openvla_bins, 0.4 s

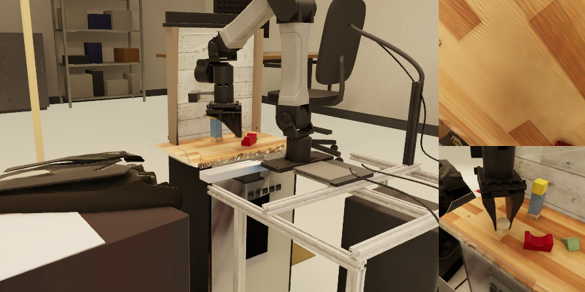R 59 -40 1226, 2 97 23, 6 -23 97, 24. Camera 324, 1 -97 -25

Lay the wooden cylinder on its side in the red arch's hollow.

161 112 147 143 148 207 0
